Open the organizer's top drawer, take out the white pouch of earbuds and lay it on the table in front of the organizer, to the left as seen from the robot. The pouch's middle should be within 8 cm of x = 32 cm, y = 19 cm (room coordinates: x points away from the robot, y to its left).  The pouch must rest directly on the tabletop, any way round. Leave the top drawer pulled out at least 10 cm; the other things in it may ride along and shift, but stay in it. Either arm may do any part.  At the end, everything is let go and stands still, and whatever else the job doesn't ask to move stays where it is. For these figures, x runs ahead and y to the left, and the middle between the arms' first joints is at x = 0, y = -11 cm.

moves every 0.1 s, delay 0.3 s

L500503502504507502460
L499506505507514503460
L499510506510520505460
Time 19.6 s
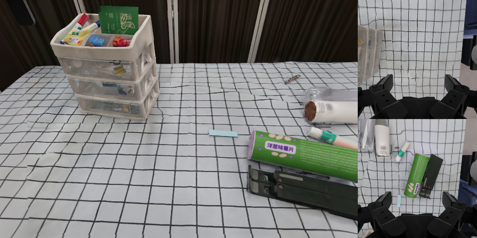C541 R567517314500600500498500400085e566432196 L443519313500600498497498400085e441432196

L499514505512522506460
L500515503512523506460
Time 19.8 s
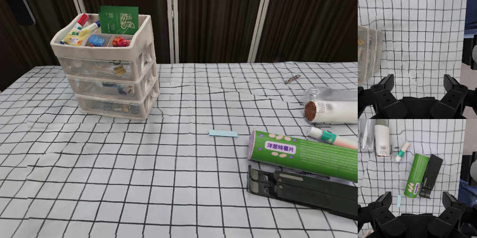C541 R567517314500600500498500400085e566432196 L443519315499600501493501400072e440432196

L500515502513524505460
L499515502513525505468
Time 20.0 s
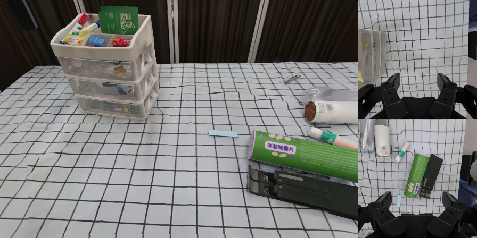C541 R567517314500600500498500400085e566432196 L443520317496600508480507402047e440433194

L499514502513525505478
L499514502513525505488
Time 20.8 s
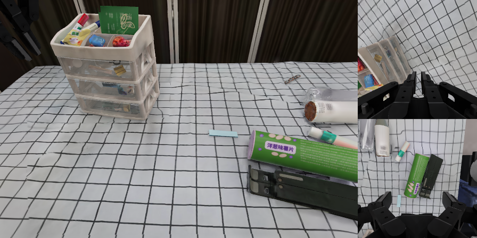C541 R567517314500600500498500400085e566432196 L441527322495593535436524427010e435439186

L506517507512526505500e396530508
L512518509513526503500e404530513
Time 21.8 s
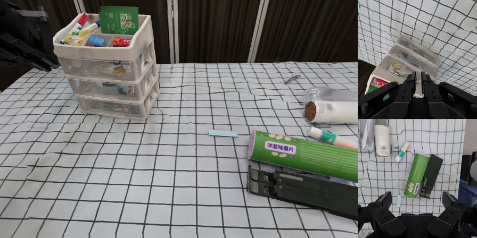C541 R567517314500600500498500400085e566432196 L441536330508577563404523485010e405442197

L502530533504519511500e465501573
L503523531504516509500
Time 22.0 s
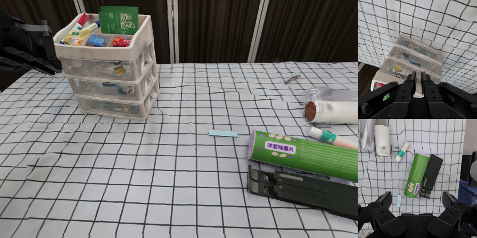C541 R567517314500600500498500400085e566432196 L440539331509575565402519493010e403439204

L501514523503510506500
L499510517503507505500
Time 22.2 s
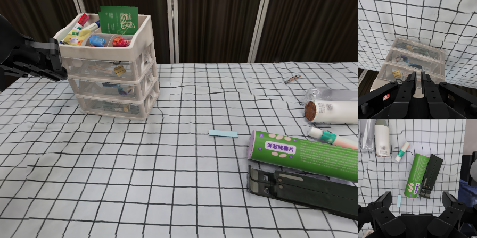C541 R567517314500600500498500400085e566432196 L440544335512574566401513504010e399439214

L498509513503506504500
L499509512503506504500
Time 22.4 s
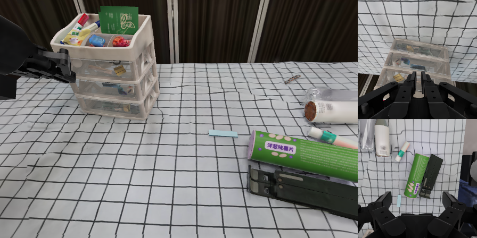C541 R567517314500600500498500400085e566432196 L441547340514573566401508512010e394440221

L501508512503505503500
L502507512503505502500
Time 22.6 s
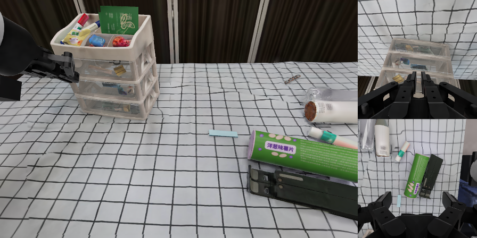C541 R567517314500600500498500400085e566432196 L440548341514573567401505516010e392441224

L503506511503505502500
L502506511503505502500
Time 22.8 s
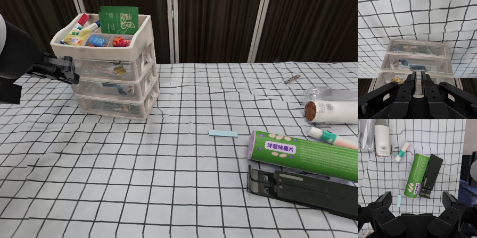C541 R567517314500600500498500400085e566432196 L440549342515573567402503519010e391442226

L502505509503504502500
L502503506502502501500
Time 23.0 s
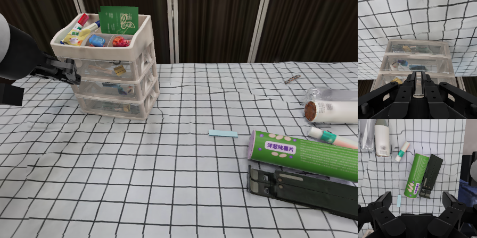C541 R567517314500600500498500400085e566432196 L440550344516572568402501521010e389443227

L503502504e496503505
L503501503
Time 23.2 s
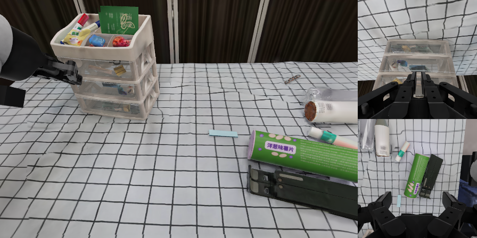C541 R567517314500600500498500400085e566432196 L440551345516572568403500523010e388444228

L502501503
L502501503
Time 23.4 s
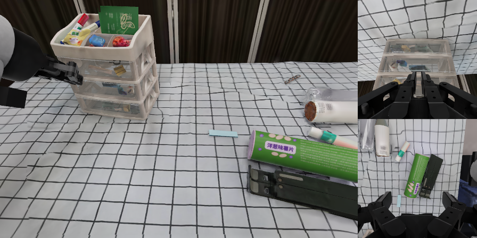C541 R567517314500600500498500400085e566432196 L440551345516571568403500523010e388445229

L503501503
L503502502
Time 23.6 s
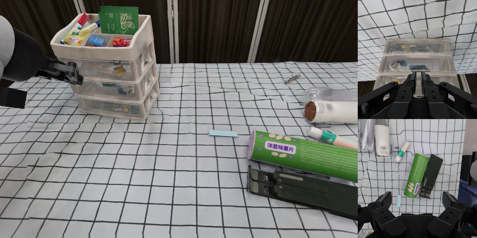C541 R567517314500600500498500400085e566432196 L440551345516571568403499524010e388445229

L503502502
L503502502
L503502502
L503502502
L502501502
L501501502
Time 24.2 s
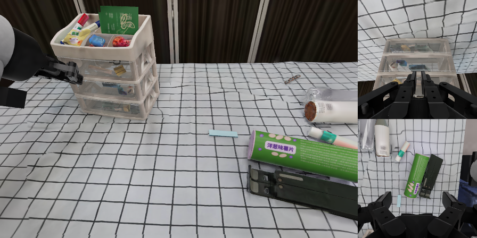C541 R567517314500600500498500400085e566432196 L440551345516571568403499524010e388445229

hold
hold
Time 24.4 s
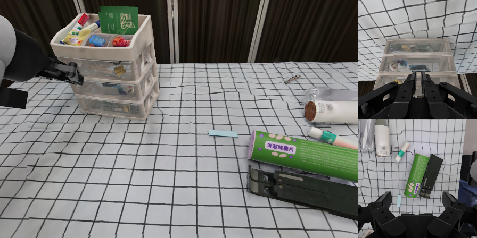C541 R567517314500600500498500400085e566432196 L440551345516571568403500524010e387445230

hold
hold
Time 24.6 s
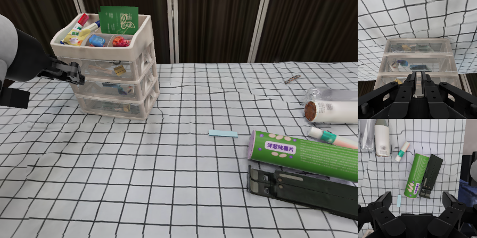C541 R567517314500600500498500400085e566432196 L441551346517571568403500524010e387445230

hold
hold
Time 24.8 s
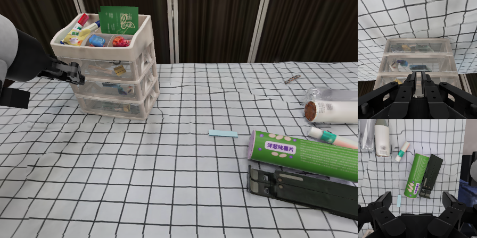C541 R567517314500600500498500400085e566432196 L440552346516571569403500523010e387445230

L504509510
L507516518
L509517519
L510515521500500499500
L508511520
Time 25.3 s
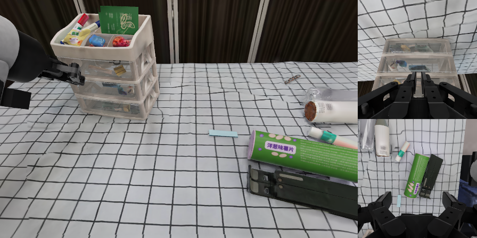C541 R567517314500600500498500400085e566432196 L441555348516571568403499523010e385447234

L505508517
L503505515
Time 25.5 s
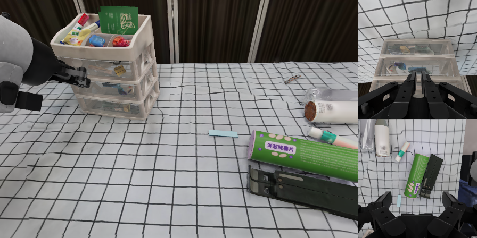C541 R567517314500600500498500400085e566432196 L442557350516571568403499523010e384448237

L502502514
L502501512
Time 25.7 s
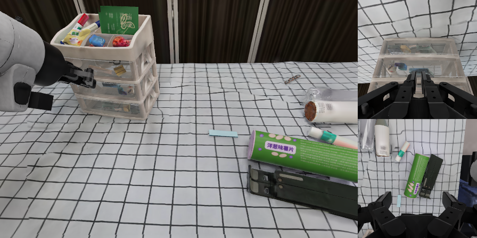C541 R567517314500600500498500400085e566432196 L443559353516571568403500523010e382451241

L501500509
L501500508
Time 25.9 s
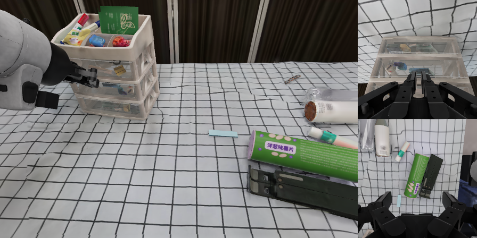C541 R567517314500600500498500400085e566432196 L444559355516571568403500523010e382451243

L501500508
L501500509
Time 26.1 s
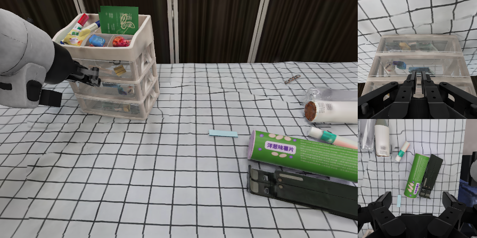C541 R567517314500600500498500400085e566432196 L444559357516571569403500523010e382452245

L502500510
L502500507e496505504
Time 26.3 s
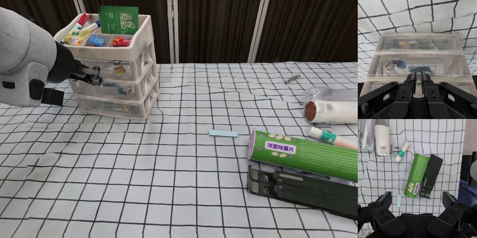C541 R567517314500600500498500400085e566432196 L444559357516571569403500523010e382452246

L501500505e496505502
L500499502
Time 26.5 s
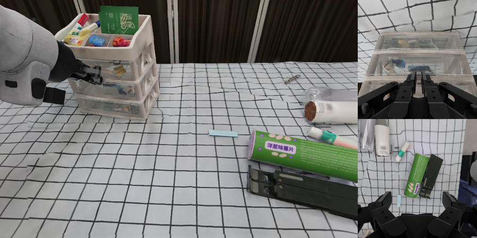C541 R567517314500600500498500400085e566432196 L444559359516571569403500523010e382453247

L500498502
L500498502
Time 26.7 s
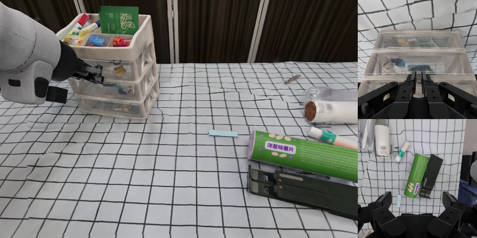C541 R567517314500600500498500400085e566432196 L445560360516571569403499523010e381453247

L499498501
L499498501
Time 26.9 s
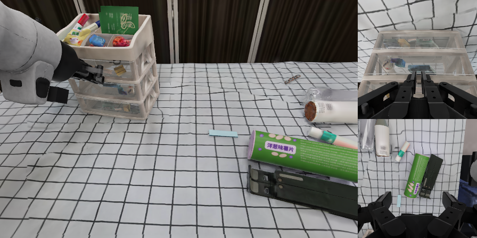C541 R567517314500600500498500400085e566432196 L445560360516571569403500523010e381453248

L499498501
L499498501
L499498501
L499498502500500501535
L500498502500500501535
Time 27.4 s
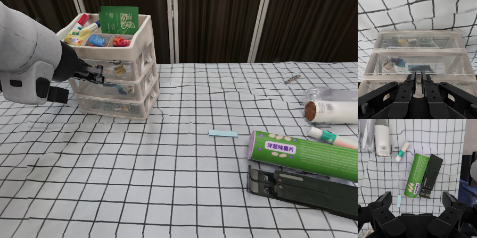C541 R567517314500600500498500400085e566432196 L445560360516571569403500522010e381453248

L500498501500500501533
L501498500500501500523
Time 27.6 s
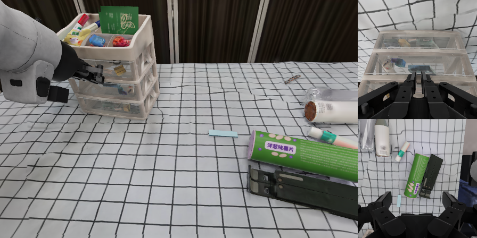C541 R567517314500600500498500400085e566432196 L445560360516571569402500522013e381453248

L501497500501501500519
L501497501501501500519
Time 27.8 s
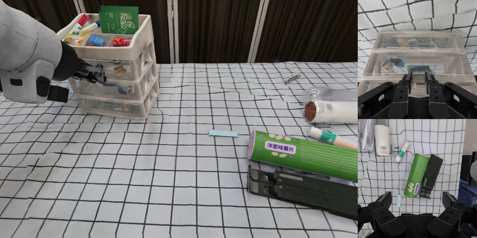C541 R567517314500600500498500400085e566432196 L444560360515571569402500522026e381454248

L500498498501501500520
L500497496501501500519
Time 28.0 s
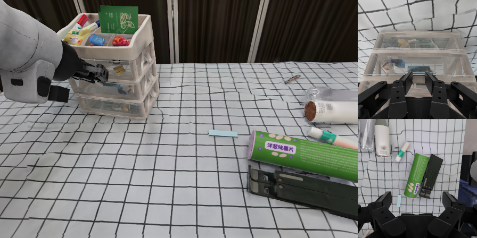C541 R567517314500600500498500400085e566432196 L445560360515571569402500522025e381454248

L498498485499501501519
L495499473497500501519
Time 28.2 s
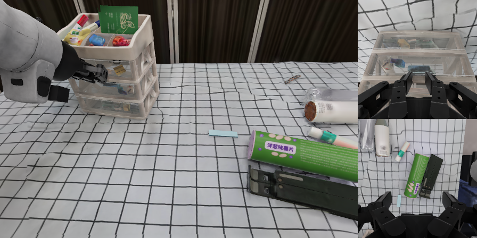C541 R567517314500600500498500400085e566432196 L445560360515571568402500522026e381454248

L492499459493500502519
L489500447489501503519
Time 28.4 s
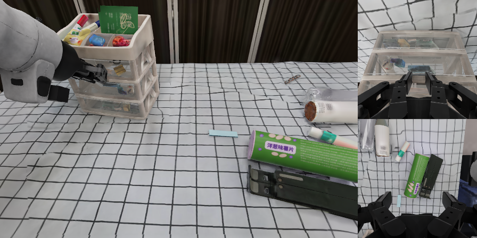C541 R567517314500600500498500400085e566432196 L445560360516571569402500522026e380454247

L490500452489501503519
L490500453488500504519
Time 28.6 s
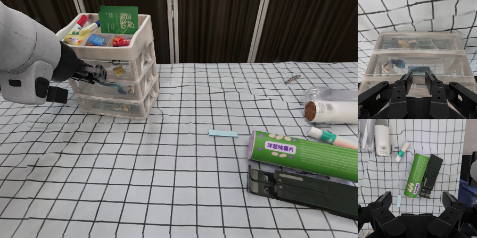C541 R567517314500600500498500400085e566432196 L444560357515572568402500522026e381453245

L491500455488500505519
L492501456488500505519
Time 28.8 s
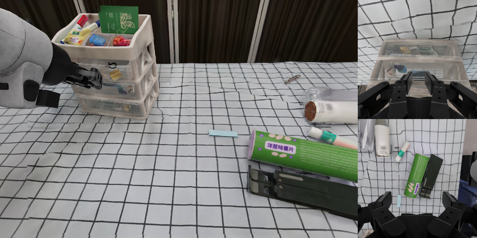C541 R567517314500600500498500400085e566432196 L442560351516575564403501522026e383449241

L493504463489500504519
L493507466491500504519
